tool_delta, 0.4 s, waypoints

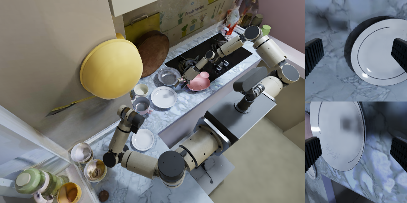R 187 993 764, -59 76 -27, 67 65 35, 76. L -141 993 385, 0 100 -1, 79 1 62, 75. Camera 1070, 0 84 54, 100 0 0

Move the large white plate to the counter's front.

R499505509500500500461
